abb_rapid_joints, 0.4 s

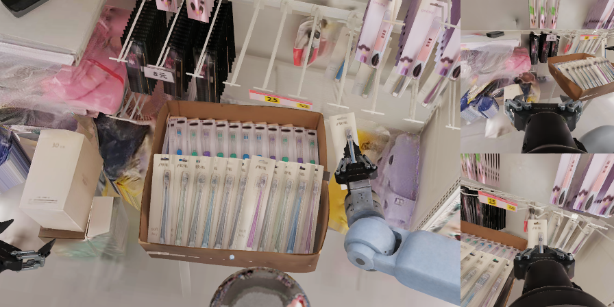R joints -152 -23 97 128 83 -3 60, 552 -214 731, 93 3 -38, 12 -96 23, 10. L joints 130 -52 -110 -122 -51 36 52, 291 461 767, 74 -30 -60, -36 -93 2, 103. Camera -87 27 1950, 44 3 -90, 6 -100 0
T_ROB_R: MoveAbsJ [-152.4,-23.3,96.5,128.2,83.4,-3.1,59.5], vmax, fine, tool0;
T_ROB_R: g_MoveTo 9.8;
T_ROB_L: MoveAbsJ [129.7,-52.1,-110.3,-121.6,-51.3,36.1,52.0], vmax, fine, tool0;
T_ROB_L: g_MoveTo 103.4;

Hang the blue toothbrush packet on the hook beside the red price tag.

T_ROB_R: MoveAbsJ [-150.6,-26.2,91.9,125.9,80.3,1.1,60.9], vmax, fine, tool0;
T_ROB_R: g_MoveTo 0.0;
